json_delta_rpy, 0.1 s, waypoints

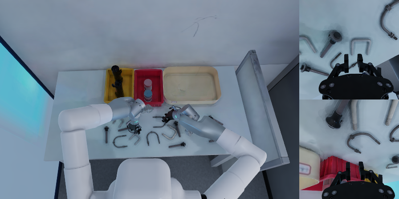R 467 -99 81, 28 38 -88, -77 63 3, 18. L 384 82 69, -10 8 -99, -66 -75 0, 18. Camera 10 -15 1262, 43 1 -90, 1 -100 0

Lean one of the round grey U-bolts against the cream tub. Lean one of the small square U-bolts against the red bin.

{"right": {"position": {"x": 9.7, "y": -2.0, "z": -6.6}, "rotation": {"roll": -3.4, "pitch": 1.0, "yaw": 4.4}}, "left": {"position": {"x": 1.2, "y": 0.6, "z": 0.4}, "rotation": {"roll": -0.5, "pitch": -0.4, "yaw": 0.0}, "grip": 0.27}}
